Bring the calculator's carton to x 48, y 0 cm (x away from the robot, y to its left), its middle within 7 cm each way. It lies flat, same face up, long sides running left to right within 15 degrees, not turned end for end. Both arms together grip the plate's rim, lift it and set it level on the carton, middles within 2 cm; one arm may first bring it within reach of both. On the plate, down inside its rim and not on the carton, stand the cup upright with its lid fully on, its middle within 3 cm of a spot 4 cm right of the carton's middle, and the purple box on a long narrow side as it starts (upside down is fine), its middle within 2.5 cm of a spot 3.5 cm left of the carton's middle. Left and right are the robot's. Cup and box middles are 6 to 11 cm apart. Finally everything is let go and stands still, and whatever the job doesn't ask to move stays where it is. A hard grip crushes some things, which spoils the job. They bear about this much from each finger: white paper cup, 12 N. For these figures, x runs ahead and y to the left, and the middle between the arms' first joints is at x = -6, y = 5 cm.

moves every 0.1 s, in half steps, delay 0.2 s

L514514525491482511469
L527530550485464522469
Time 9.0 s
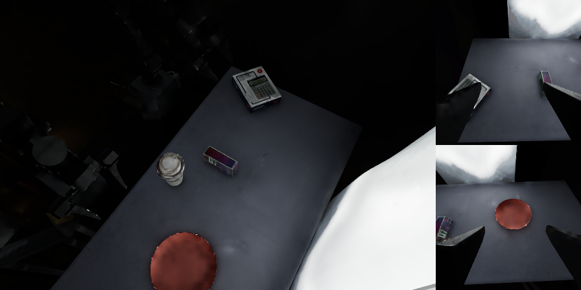C562 R437669299564565458444501417087 L506668404564564458445500416087

L533540561480454528484
L531540558478454528506
L527542556475454529500
L524542553473454528500
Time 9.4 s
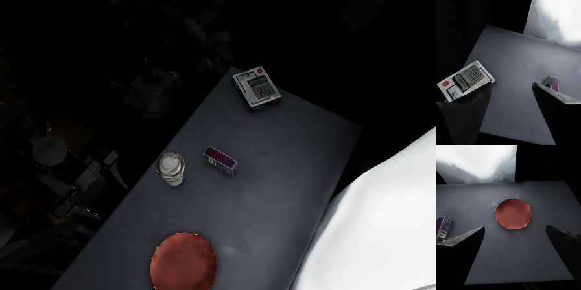C562 R437669299564565458444501417087 L511674413564569467468485406057

L523544550475454529500
L521544550475452529500
L520542547475452529500
L518542546475452529500
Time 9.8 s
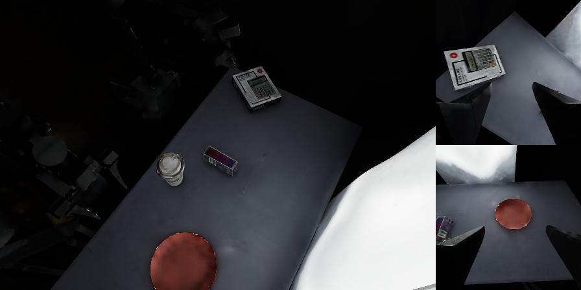C562 R437669299564565458444501417087 L515682423559577475505466406057

L518540546475452529500
L517540544476452527500
L517540544476452527500
L515540543478452528500
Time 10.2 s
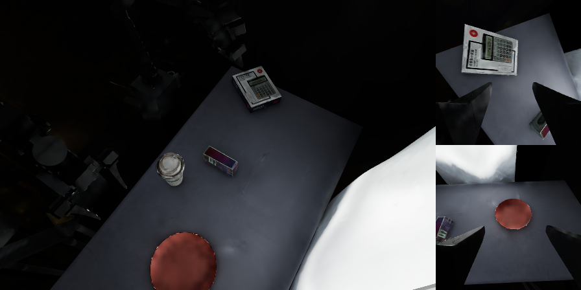C562 R437669299564565458444501417087 L519690433551584481544456421057

L515540543478450528500
L515540543478450528500
L515540543480450528500
L514538545481450527500
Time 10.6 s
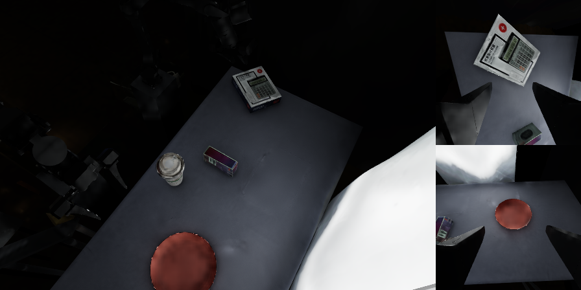C562 R437669299564565458444501417087 L522699441540590484575458449057

L516538545482450527500
L516538545482448527500
L515536549484448528500
L516538550482448527500
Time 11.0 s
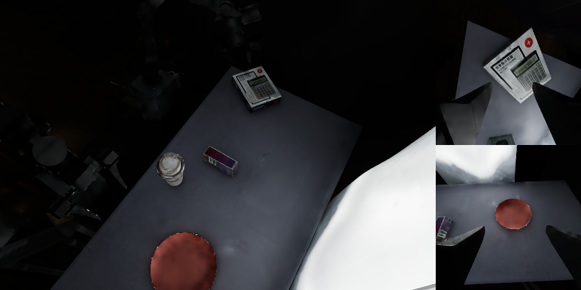C562 R437669299564565458444501417087 L524706450527595485594470484057

L516538552484448528500
L515538554485450526500
L512538539489460521500
L509540525491470516500
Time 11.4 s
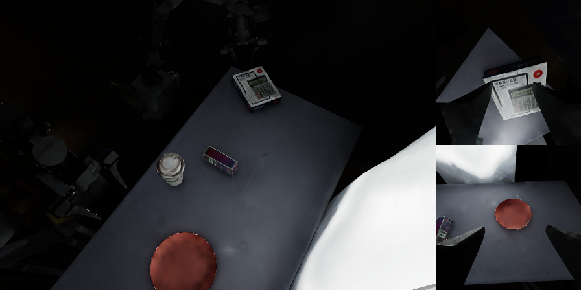C562 R437669299564565458444501417087 L527714460515597482597490522057

L504524510494486509500
L500506504
hold
hold
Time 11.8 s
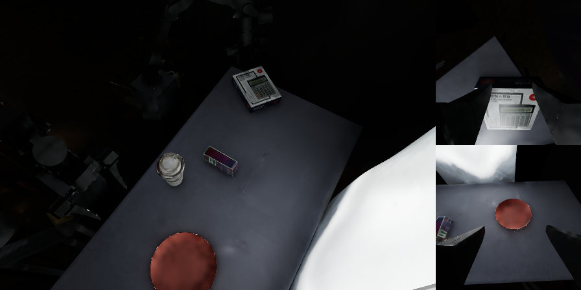C562 R437669299564565458444501417087 L528720465508597479592501540057

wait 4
L503508497
L502516496
L503526493
L504538491
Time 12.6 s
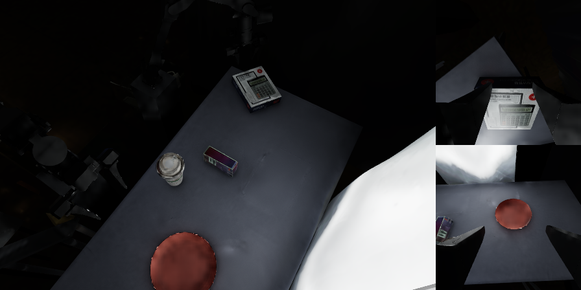C562 R437669299564565458444501417087 L529721465509597479592500539057

L506536485
L507526483
L506514485
L505506489
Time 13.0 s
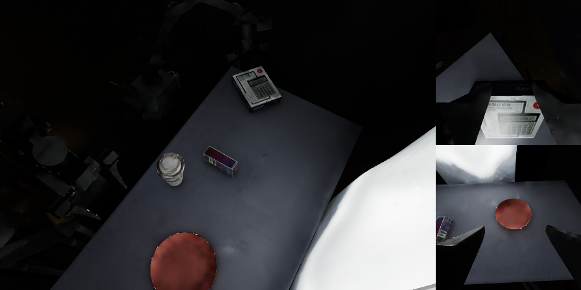C562 R437669299564565458444501417087 L529727462509597479592500539057

L502502494
hold
hold
hold
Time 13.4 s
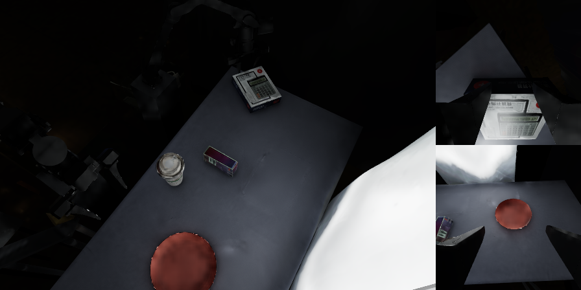C562 R437669299564565458444501417087 L530728460509597479592500539057

L514502486500506500500
L525500469500512500500
L541498447500518500500
L549496433500524500500
L553496422500528500500
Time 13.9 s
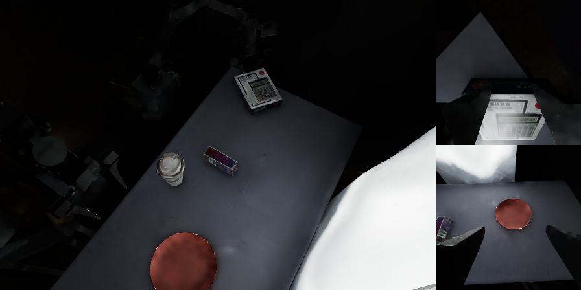C562 R437669299564565458444501417087 L534728457508597479594500534057

L551496417501530498500
L545498415501530498500
L542498411502528496500
L537498409501528492500
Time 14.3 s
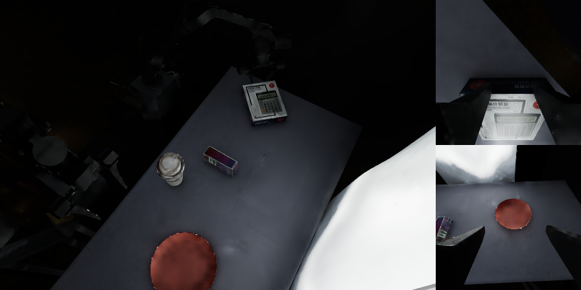C562 R437669299564565458444501417087 L544728441504597478599500516057

L533500408500528489500
L528502405500526485500
L526502405499526480500
L518502404498524480500
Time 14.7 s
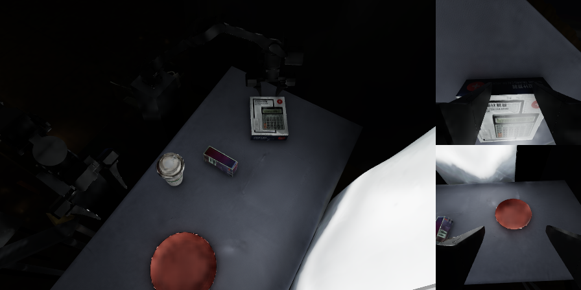C562 R437669299564565458444501417087 L552728423505597478600494496057

L513502404497524481500
L506502405496522483500
L500504409495520485500
L499502428496514488500
